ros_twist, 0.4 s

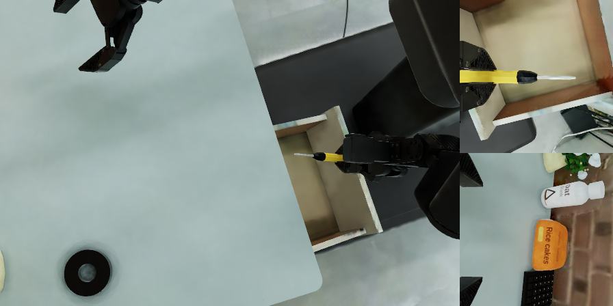R 483 -233 108, 82 10 -56, 13 -99 2, 108. L 38 77 -104, 37 -21 -91, -34 -94 8, 16. Camera 305 150 905, -5 -15 -99, -96 29 0

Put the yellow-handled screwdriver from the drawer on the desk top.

right_twist: {linear: {x: 0.000, y: 0.000, z: 0.000}, angular: {x: 0.00, y: 0.00, z: 0.00}}
right_gripper: {position: 0.108}
left_twist: {linear: {x: 0.018, y: 0.064, z: 0.196}, angular: {x: 0.00, y: 0.01, z: -0.06}}
left_gripper: {position: 0.000}
